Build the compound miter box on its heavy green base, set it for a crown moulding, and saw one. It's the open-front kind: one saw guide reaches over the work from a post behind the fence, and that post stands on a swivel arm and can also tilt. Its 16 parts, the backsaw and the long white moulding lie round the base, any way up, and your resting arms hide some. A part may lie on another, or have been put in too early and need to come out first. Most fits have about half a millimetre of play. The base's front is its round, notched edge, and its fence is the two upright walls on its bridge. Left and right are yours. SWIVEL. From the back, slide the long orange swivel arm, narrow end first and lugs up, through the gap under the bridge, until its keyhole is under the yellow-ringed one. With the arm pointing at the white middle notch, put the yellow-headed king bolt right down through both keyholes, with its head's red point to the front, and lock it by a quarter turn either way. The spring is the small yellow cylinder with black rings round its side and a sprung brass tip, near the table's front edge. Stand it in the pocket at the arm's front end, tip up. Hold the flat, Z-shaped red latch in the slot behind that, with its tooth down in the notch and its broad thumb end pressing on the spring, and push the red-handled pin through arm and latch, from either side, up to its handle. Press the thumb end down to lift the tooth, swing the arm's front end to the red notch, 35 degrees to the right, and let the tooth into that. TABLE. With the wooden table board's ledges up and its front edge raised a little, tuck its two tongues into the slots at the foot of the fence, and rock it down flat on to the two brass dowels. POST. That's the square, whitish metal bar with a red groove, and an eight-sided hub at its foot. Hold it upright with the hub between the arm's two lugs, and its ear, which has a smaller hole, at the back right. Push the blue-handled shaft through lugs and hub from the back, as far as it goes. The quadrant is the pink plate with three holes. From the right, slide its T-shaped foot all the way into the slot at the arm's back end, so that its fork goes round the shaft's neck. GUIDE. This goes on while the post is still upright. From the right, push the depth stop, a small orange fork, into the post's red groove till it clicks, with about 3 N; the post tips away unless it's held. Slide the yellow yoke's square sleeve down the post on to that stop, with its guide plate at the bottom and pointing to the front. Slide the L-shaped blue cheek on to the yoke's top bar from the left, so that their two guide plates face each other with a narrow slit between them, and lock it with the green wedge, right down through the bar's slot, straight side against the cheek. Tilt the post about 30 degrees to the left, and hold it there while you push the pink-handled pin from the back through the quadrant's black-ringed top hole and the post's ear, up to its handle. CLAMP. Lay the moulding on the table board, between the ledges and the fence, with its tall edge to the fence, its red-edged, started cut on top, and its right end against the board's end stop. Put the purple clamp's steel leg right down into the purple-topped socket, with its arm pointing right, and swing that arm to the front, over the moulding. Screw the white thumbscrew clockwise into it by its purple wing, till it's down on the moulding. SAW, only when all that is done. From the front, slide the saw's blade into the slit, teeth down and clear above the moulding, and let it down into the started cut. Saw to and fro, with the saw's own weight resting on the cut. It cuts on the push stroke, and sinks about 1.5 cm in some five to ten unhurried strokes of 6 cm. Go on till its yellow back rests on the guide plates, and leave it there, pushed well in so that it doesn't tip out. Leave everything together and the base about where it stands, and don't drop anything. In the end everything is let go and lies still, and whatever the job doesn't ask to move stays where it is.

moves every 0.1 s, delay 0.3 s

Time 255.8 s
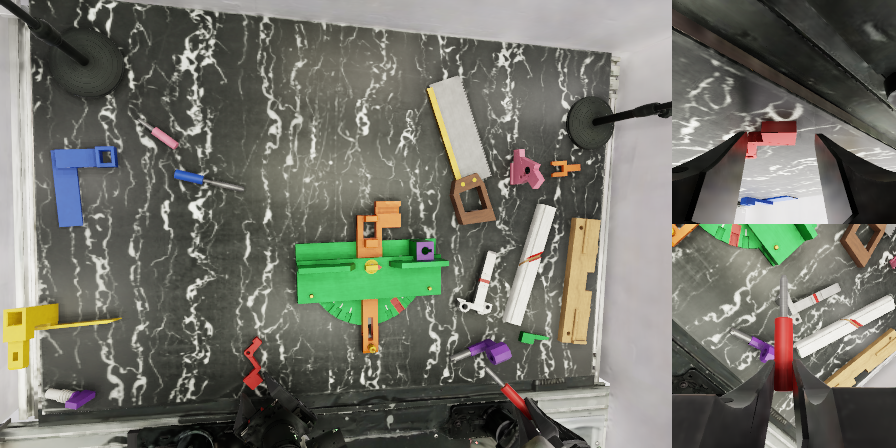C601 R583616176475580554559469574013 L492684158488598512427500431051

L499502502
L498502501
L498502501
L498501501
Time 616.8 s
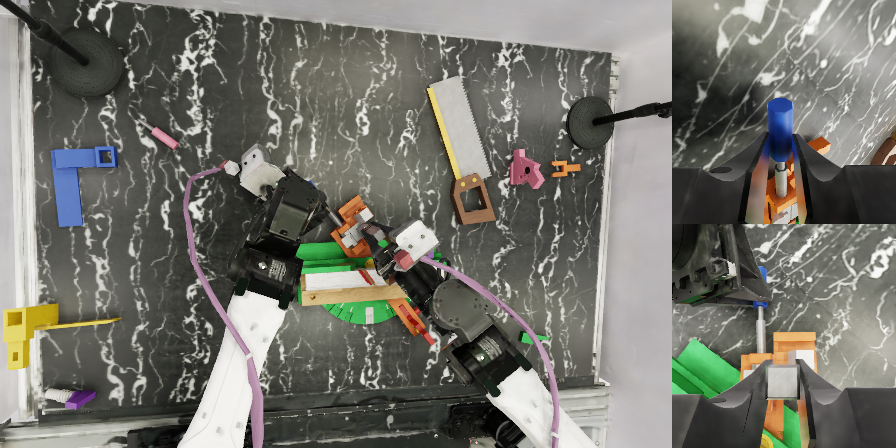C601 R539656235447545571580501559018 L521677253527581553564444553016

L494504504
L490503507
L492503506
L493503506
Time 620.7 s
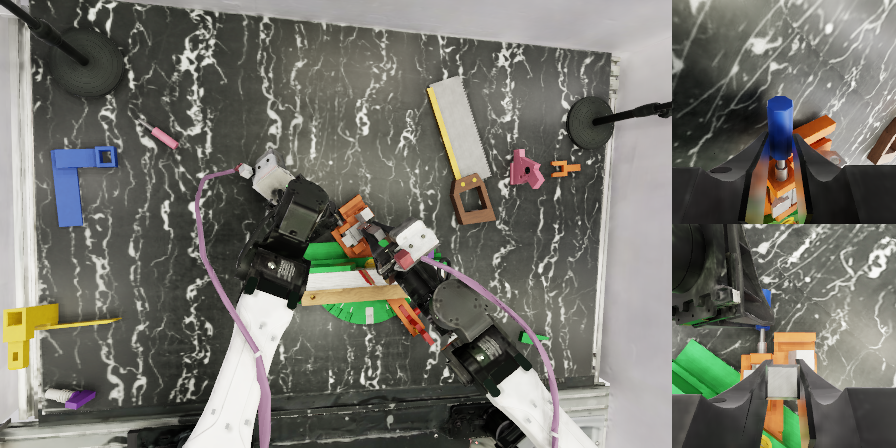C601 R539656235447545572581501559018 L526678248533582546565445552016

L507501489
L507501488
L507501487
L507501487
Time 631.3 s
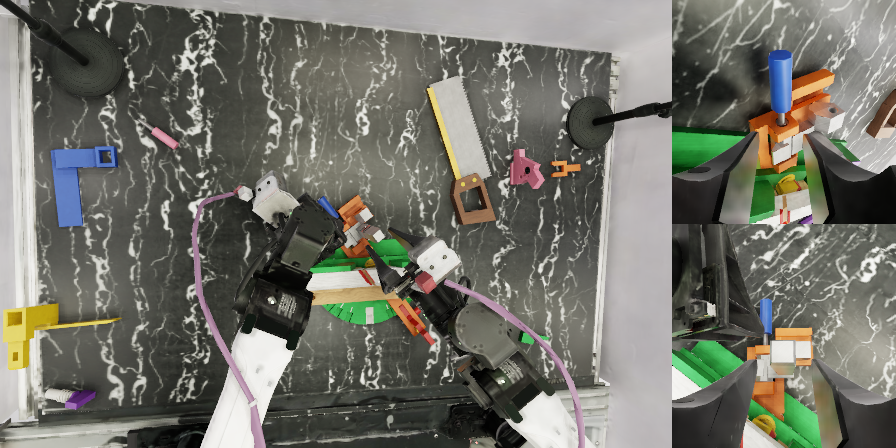C601 R542648231445541573580501560042 L526671239533583545565445552033

R506515493496500497500
R505514494496500497500
R505512495497500497500
R503507497
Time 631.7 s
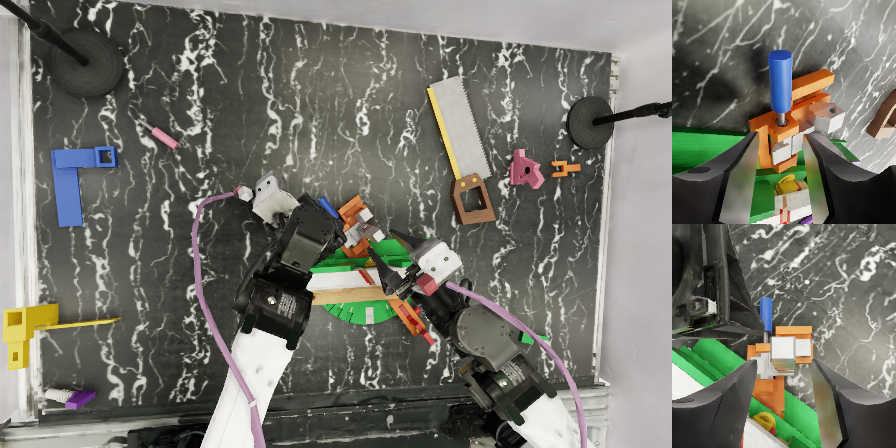C601 R542649230445542573580501560042 L526671239533583545565445552033

R502504498
R501502499
hold
hold
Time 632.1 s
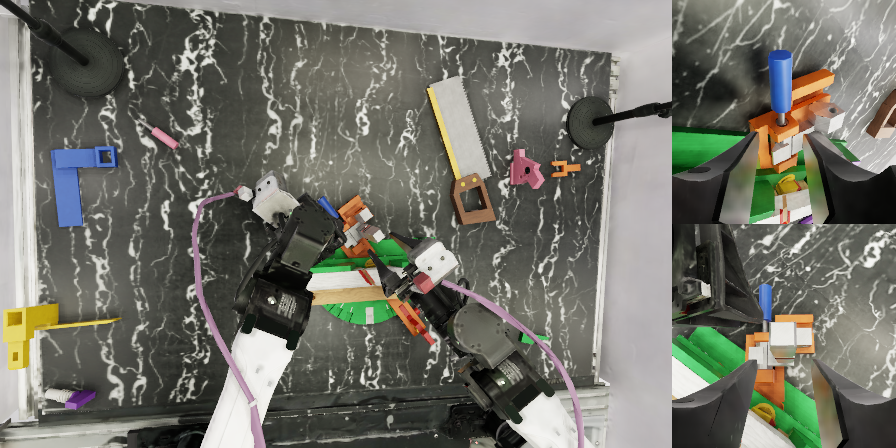C601 R543652229446545571580501560042 L526671239533583545565445552033

hold
R505496500498504502500
R511494500496508503500
R517496502493513504509
R521498506491518505509
R522503509490520506507
R524506512490522506500
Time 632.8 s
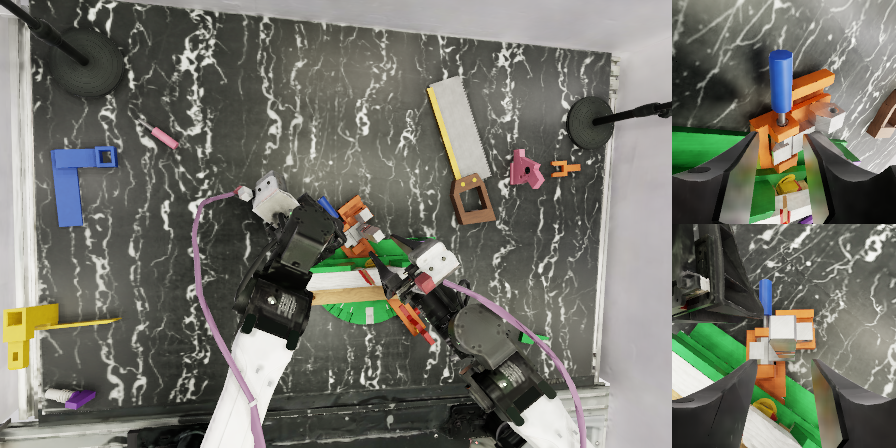C601 R544651228448546572582504557045 L526671239533583545565445552033

R523503514492522506500
R522502515493522506500
R521501516493523507500
R522501518494524507500
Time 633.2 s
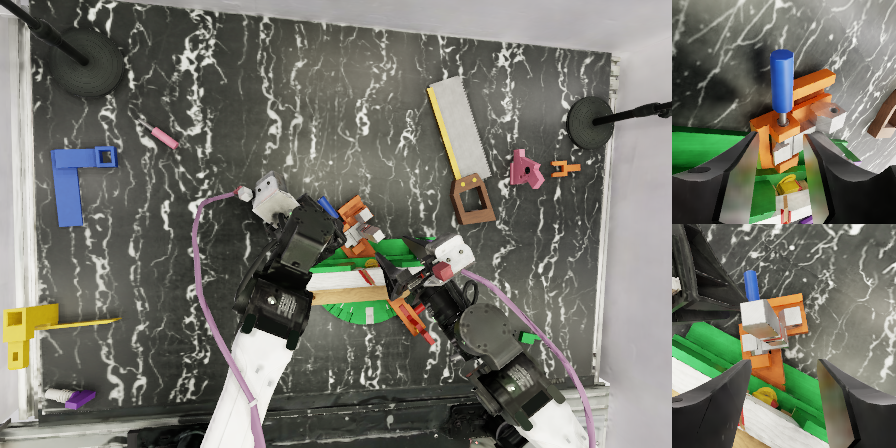C601 R549653228457551575589512543051 L526671239533583545565445553033

R524501520494526508500
R525502521494528509500
R527504522494530509500
R528506523494531509500
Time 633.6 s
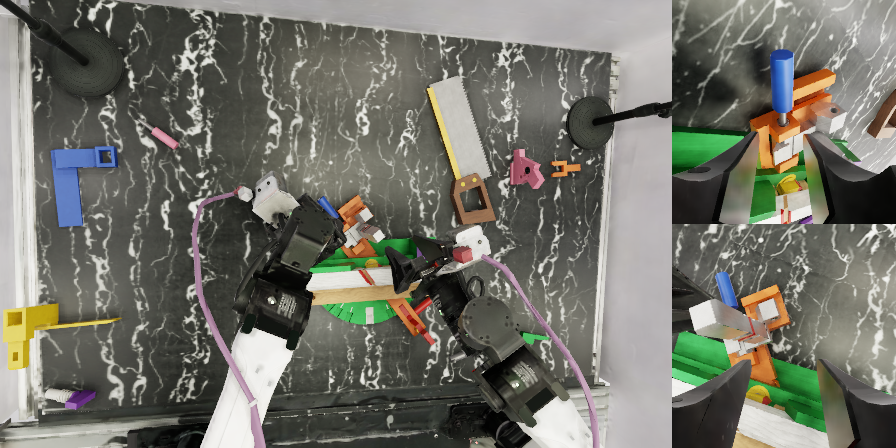C601 R554654229468554578595519525051 L526671239533583545565445553033

R529509523495531509500
R530510522495532508500
R532511521496532508500
R532509521497532508500
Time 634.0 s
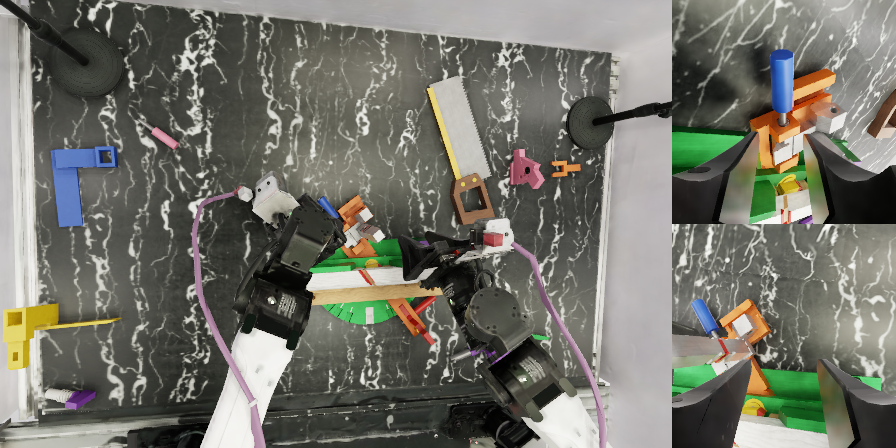C601 R560655233483556581596528501051 L526671239533583545565445553033

R533508521499533508500
R534508521499533508500
R535508521501533508500
R536508521501533507500
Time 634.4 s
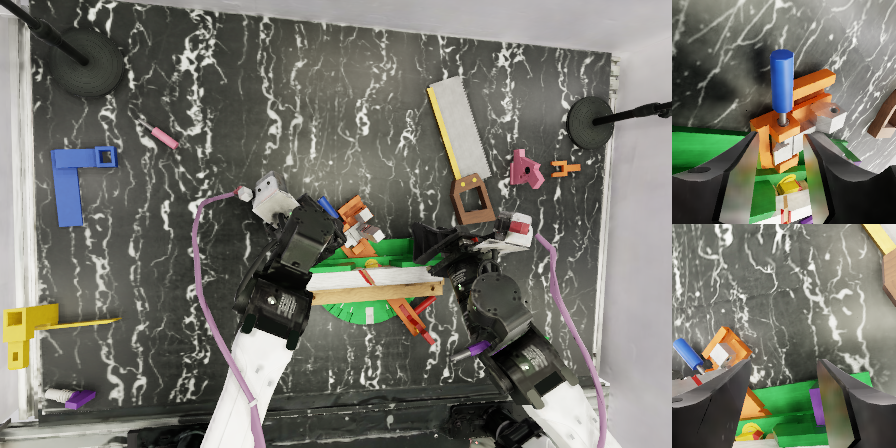C601 R568657236500559581590535475051 L526671239533583545565445553033

R538508520502533506500
R538507519503533506500
R539506518505533506500
R540506517506533505500
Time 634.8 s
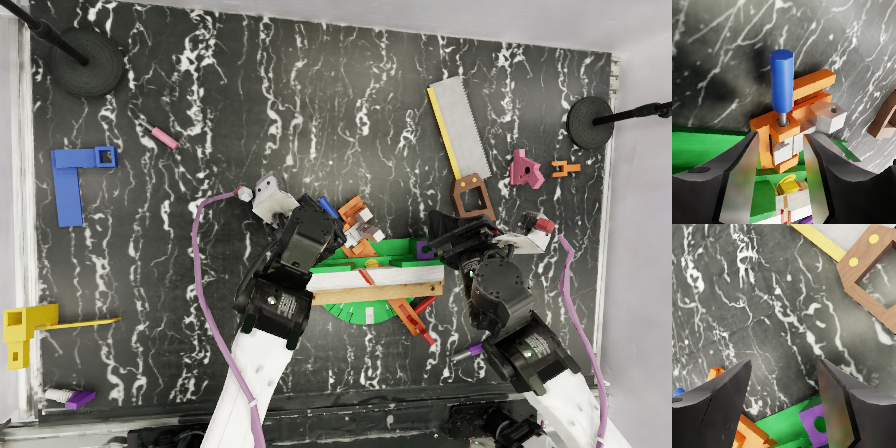C601 R575659240517559579577542452051 L526671239533583545565445553033

R541506517507533504500
R542505516507533504500
R544504515508533503500
R545503514509533503500
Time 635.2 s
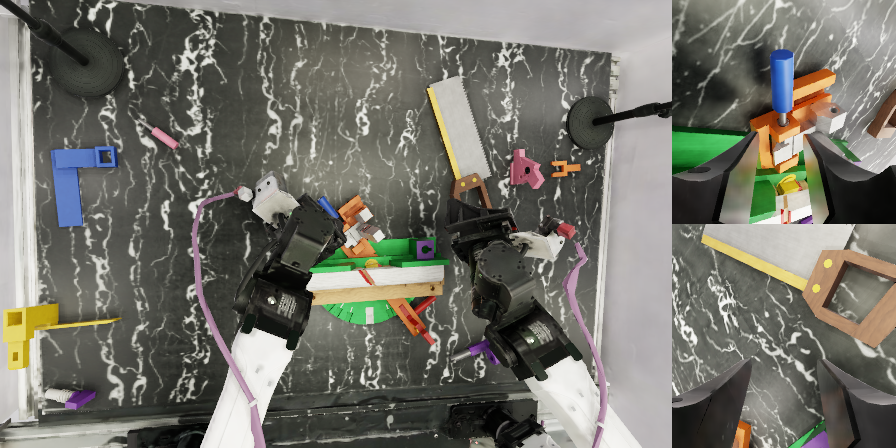C601 R584660243533558575559549436051 L526671239533583545565445553033

R546503513510532502500
R546504512511532501500
R547503511512531500500
R546502510512530499500
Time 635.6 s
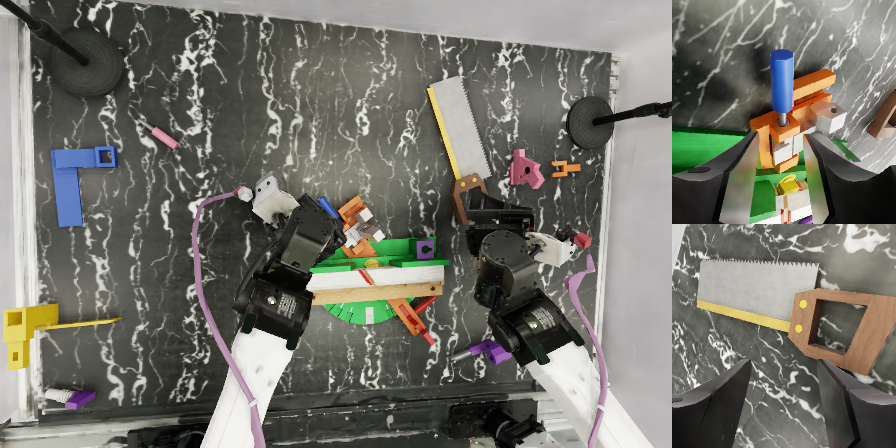C601 R594661247549555568537557427051 L526671239533583545565445553033

R538501508510524498500
R534500507509521497500
R530500505508518497500
R529501505507517497500
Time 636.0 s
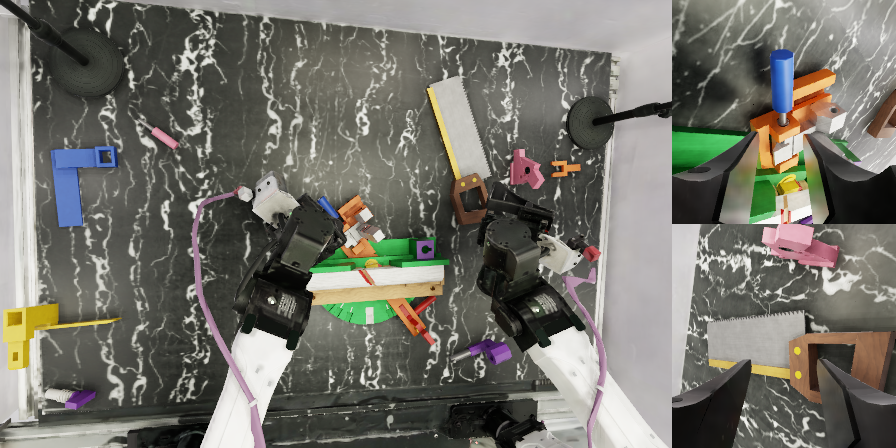C601 R604662249563550560517566427051 L526671239533583545565445553033

R527502505505515496500
R525502505504513496500
R522503504503511495500
R522503504502510495500
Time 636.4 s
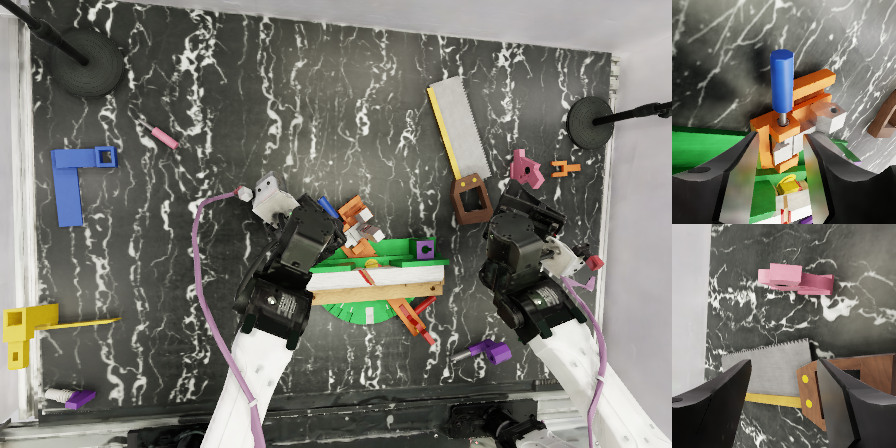C601 R609661250569547555508571430051 L526671239533583545565445553033

R522504504502509495500
R521504505502509495500
R518503505502508496500
R514502504502507496500
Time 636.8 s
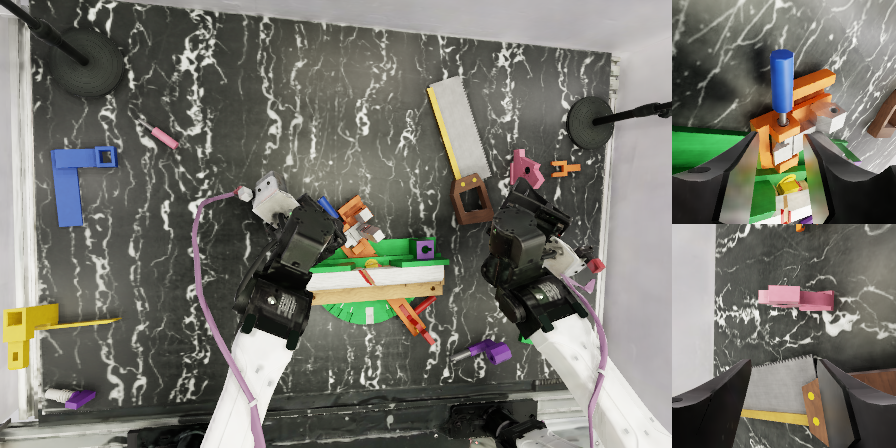C601 R612662250572545553504573432051 L526671239533583545565445553033

R512502504501506496500
R511501504501505496500
R511502504501505495500
R511502503501505495500
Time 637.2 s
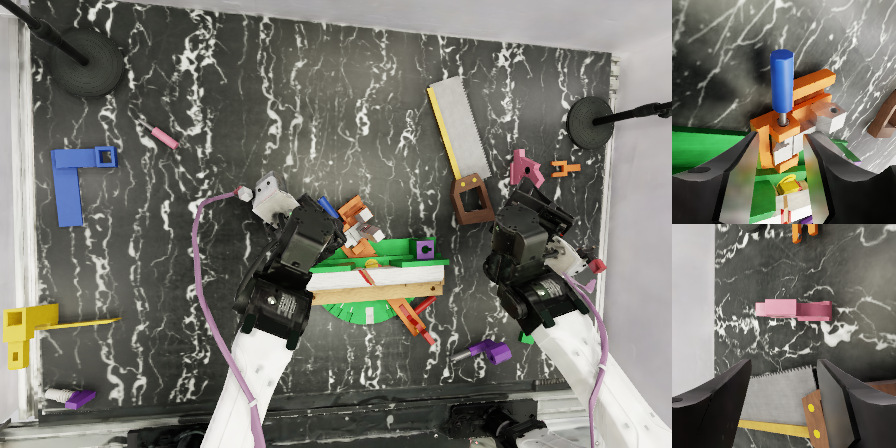C601 R614662251573545551502574432051 L526671239533583545565445553033

R510501503500505496500
R507500502500503497500
R504497501
R502500498
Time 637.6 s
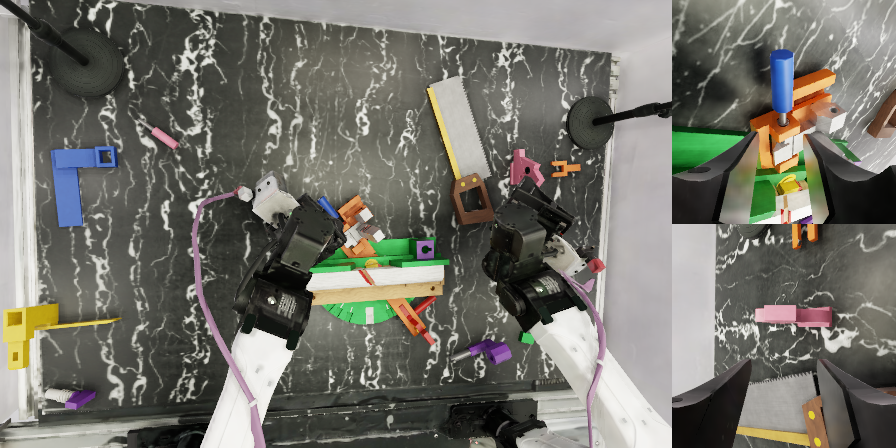C601 R616663251576543549502574432051 L526671239533583545565445553033

R500501497
R500502498
R499502498
R499502498
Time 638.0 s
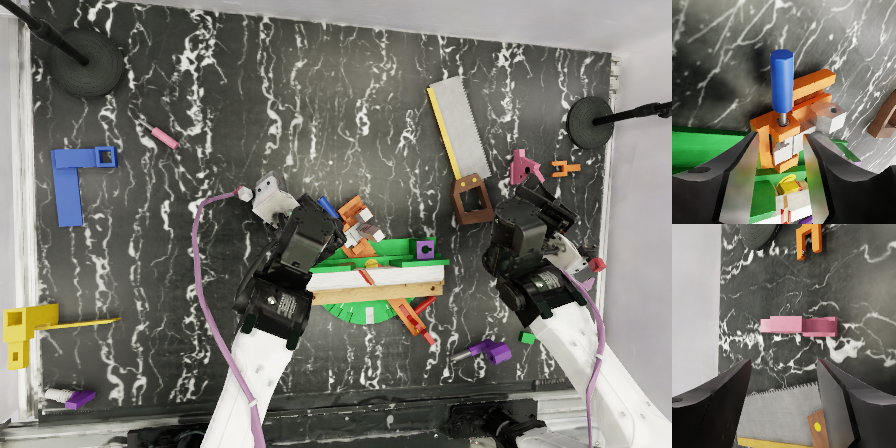C601 R617662252577541548502575433051 L526671239533583545565445553033

R500502498
R499502498
R499501499
hold
hold
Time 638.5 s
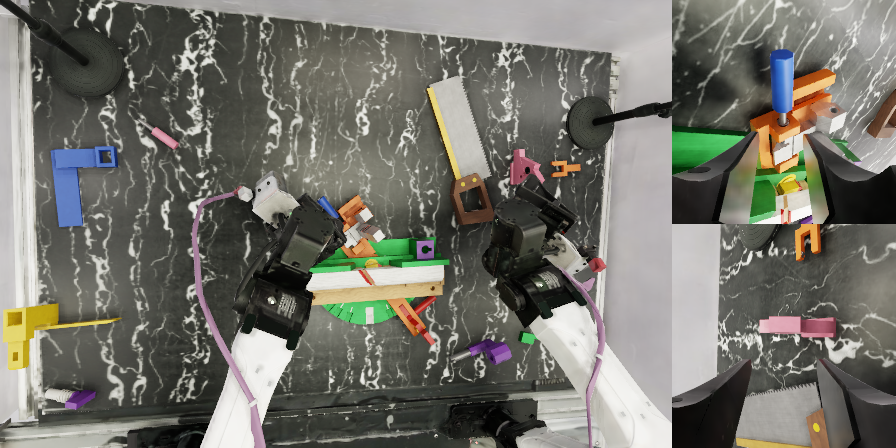C601 R617662252578541548502574433051 L526671239533583545565445553033

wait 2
R505503503
R510505506
R514507509
R514510511
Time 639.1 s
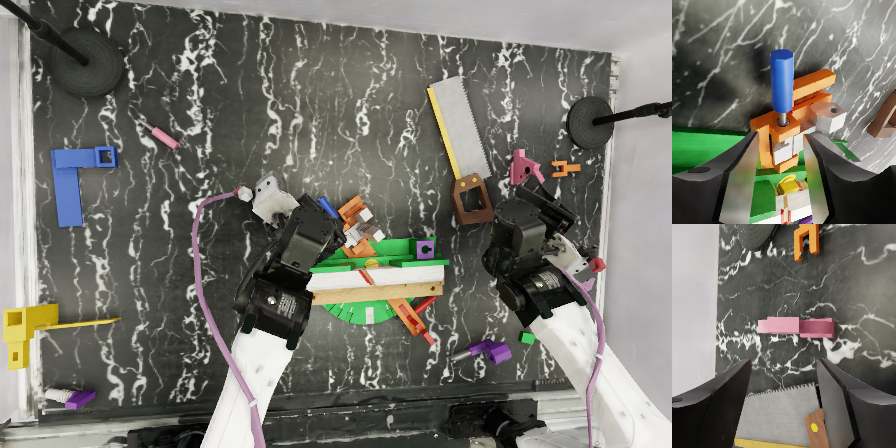C601 R617662252578541548503574432051 L526671239533583545565445553033

R507511509
R503514509
R502514508501498502500
R503513508501498502500
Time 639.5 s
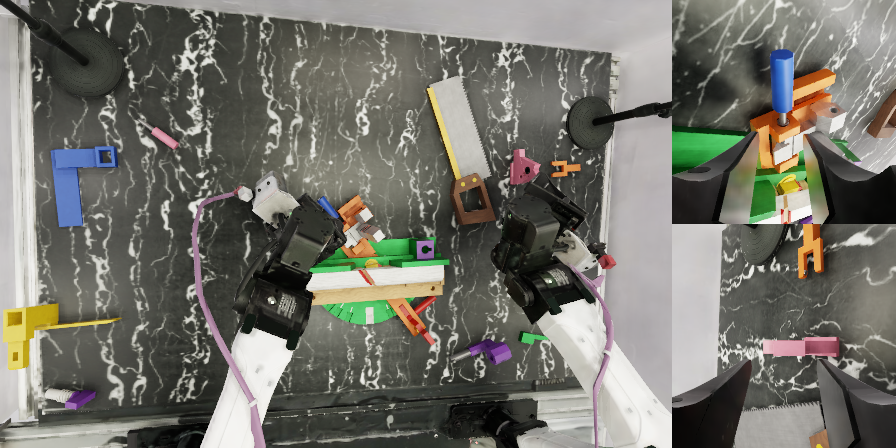C601 R622662253579540546503574432051 L526671239533583545565445553033

R505513508
R505512508500498502500
R504512508500498502500
R502512507500498503500
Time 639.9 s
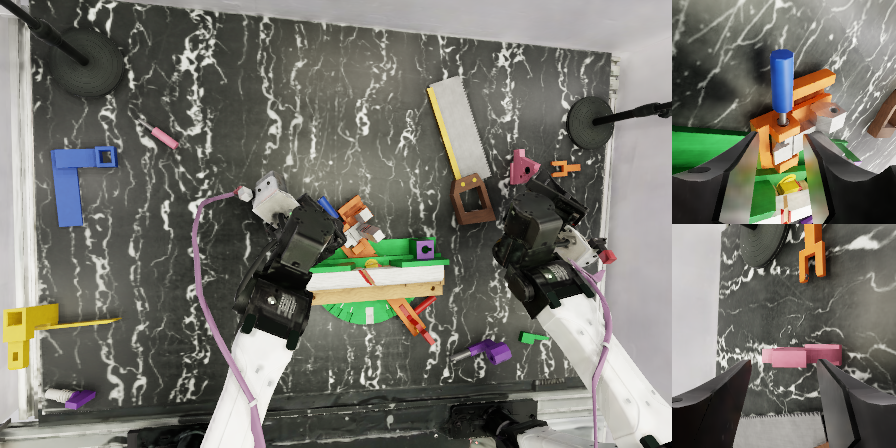C601 R624664255579540547503574433051 L526671239533583545565445553033

R500510505501498503500
R498508505501498503500
R497507504501498502500
R497508503
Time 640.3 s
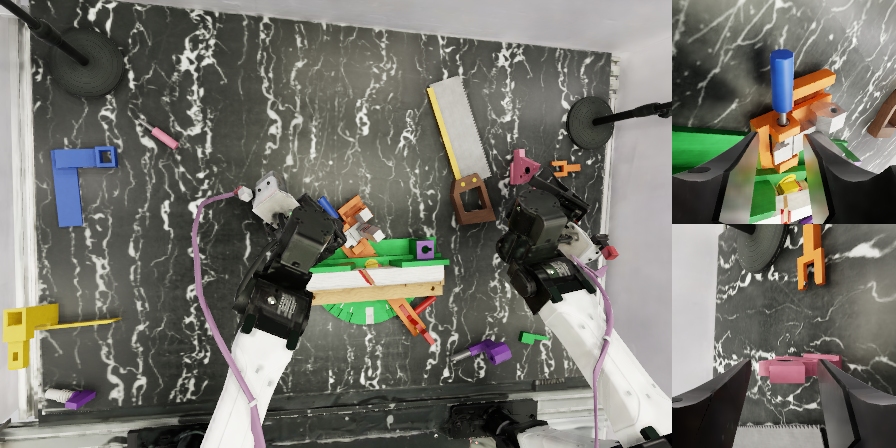C601 R626665256579540547503573432051 L526671239533583545565445553033

R497508503
R498508502
R498506501
R499503501
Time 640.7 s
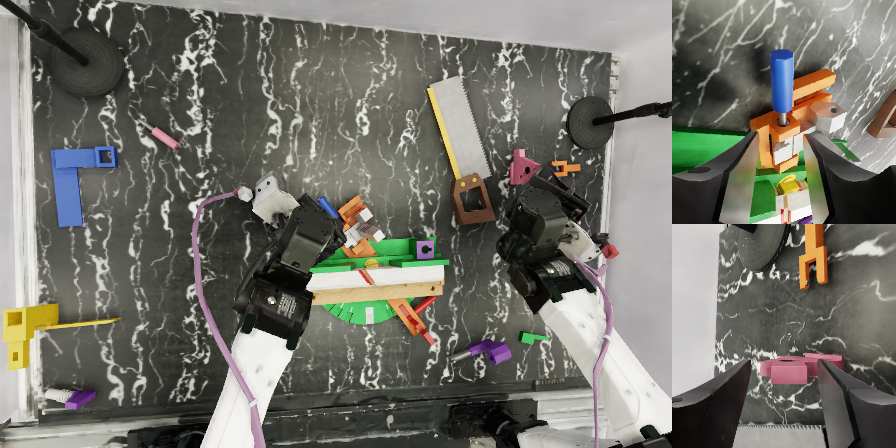C601 R625665257578540548503574433051 L526671239533583545565445553033

R500500500
hold
R501499500500500500460
R501499500500500500460
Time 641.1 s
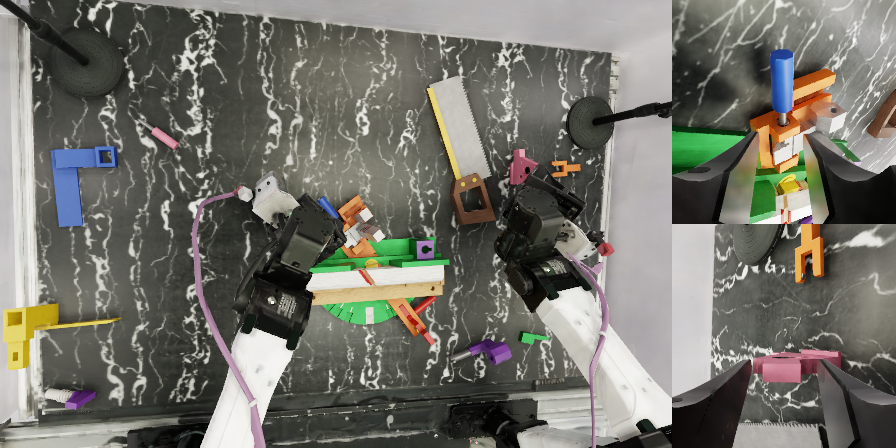C601 R625667257577541549503574433051 L526671239533583545565445553033

R501499500500500500460
R501501498499500500476
R500500498499501500476
R500500498499501500476
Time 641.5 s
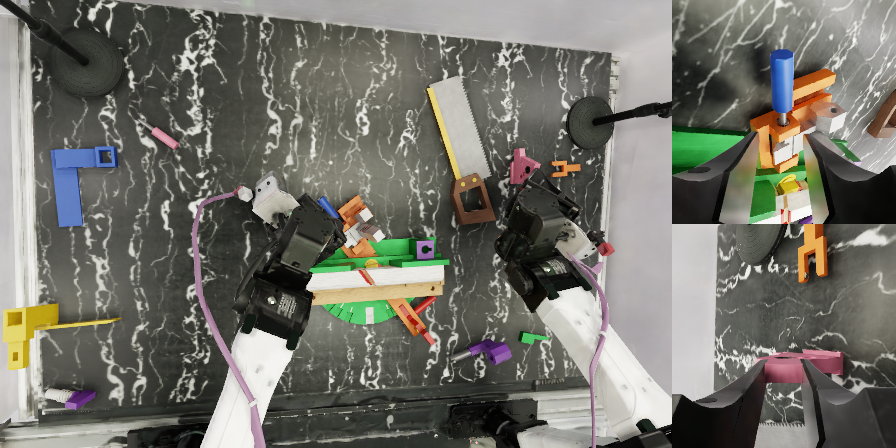C601 R625667257577541549503575433025 L526671239533583545565445553033

hold
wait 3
R498487501499499500490 L493493498
R496475503 L487486496
R489463507496493502490 L473482494
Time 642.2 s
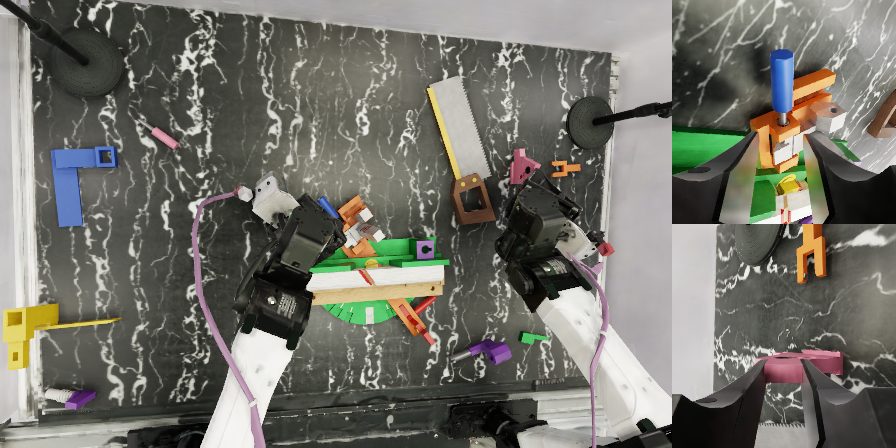C601 R625667257577541549502575434025 L526671239533583545565445553033

R482453512494487504490 L460482493
R481454513496487505490 L464488493
R476457516496483506490 L466496492498503502500
R473469515494480506490 L472501490498505501500
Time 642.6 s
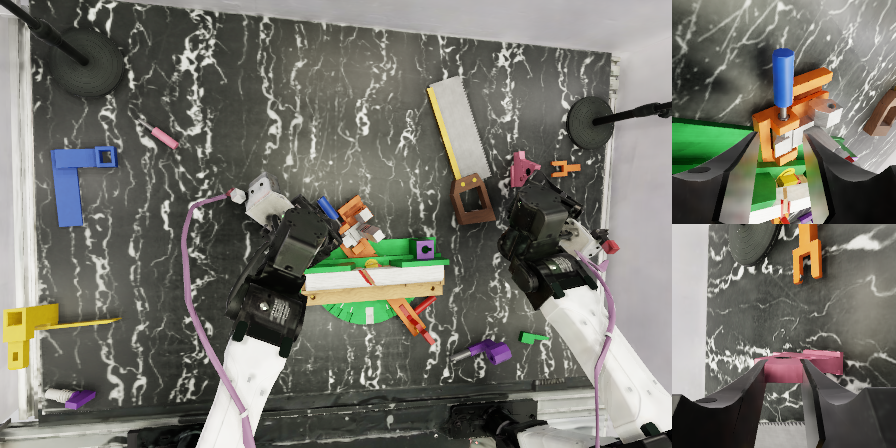C601 R624665257576546547503569427025 L520667239533582547563444553033

R468480516492476507490 L473504488497505501500
R465483517492474507490 L474503489498504500500
R463486518493472507490 L483500492499503500500
R462489518494472507490 L494499494500504500500
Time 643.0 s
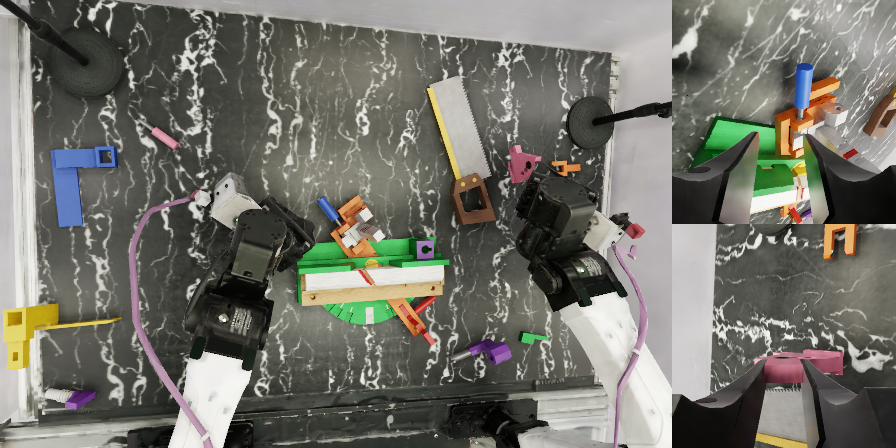C601 R618658260565554553511563423025 L510666238532583546564445554033

R461493517495471507490 L500500495500504500500
R461497517495470507490 L501501495500504500500
R461498517496470507490 L501501496499503500500
R461497516497469507490 L501501496499503500500
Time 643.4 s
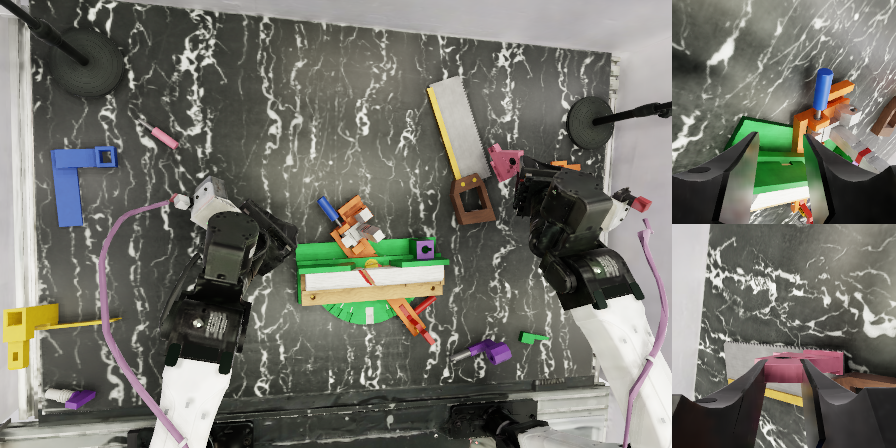C601 R609656263547564561525557421025 L505665238532583546564445554033

R461494516499469506490 L501500497
R461492515500469506490 L501499498
R461490514502469506490
R462490513503469507490
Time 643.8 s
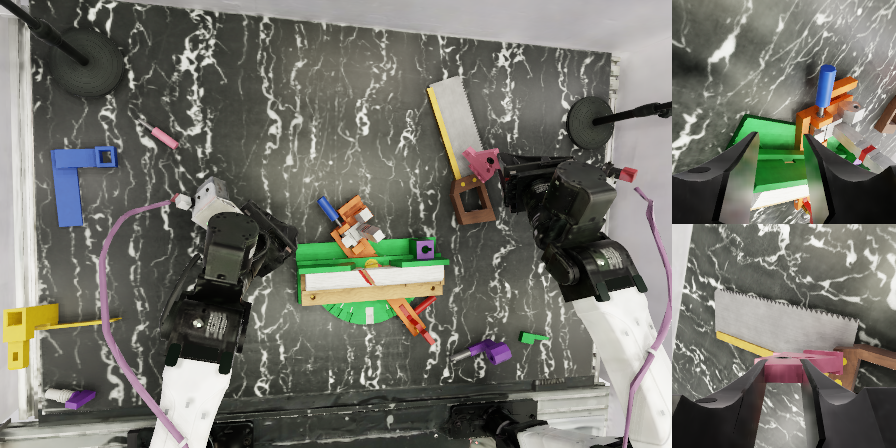C601 R600659264527572564541552425025 L505666237532583545565446553033

R462489511504468507490
R462488512505468507490 L500499502
R462486511507468507490 L500498502
R462485510508468508490 L500498502
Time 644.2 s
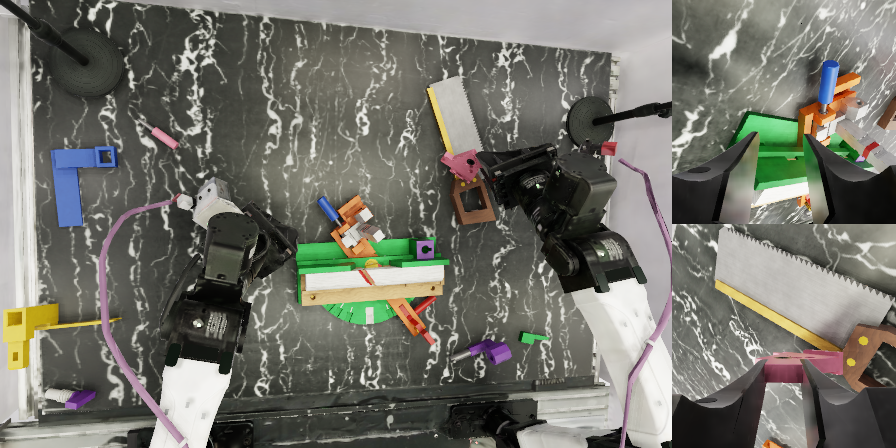C601 R591660265506576565556551435025 L506666236533583544566446553033

R463484508509468508490 L500498502
R464483509510467509490 L500498502
R465482508512467509490 L500498502
R466482506512467509490 L500498502
